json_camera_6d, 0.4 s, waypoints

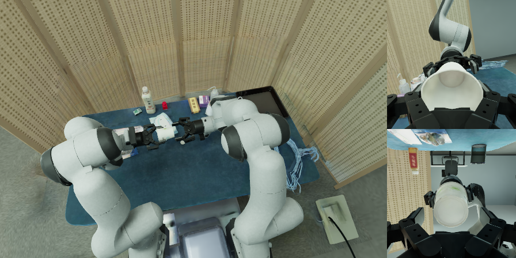R -101 16 1143, -97 21 -10, 23 83 -51, 85. L -162 29 1139, 97 -20 11, 23 91 -35, 68. Camera 1185, -1 -52 -85
{"right": {"position": [-0.101, 0.016, 1.143], "rotation": [0.024, 0.523, 0.852, 0.232, 0.826, -0.514], "gripper": 0.085}, "left": {"position": [-0.162, 0.029, 1.139], "rotation": [0.034, -0.365, -0.930, 0.228, 0.909, -0.349], "gripper": 0.068}}

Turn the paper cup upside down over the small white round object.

{"right": {"position": [-0.103, 0.016, 1.145], "rotation": [0.011, 0.525, 0.851, 0.231, 0.826, -0.513], "gripper": 0.085}, "left": {"position": [-0.162, 0.029, 1.139], "rotation": [0.035, -0.366, -0.930, 0.226, 0.909, -0.349], "gripper": 0.068}}
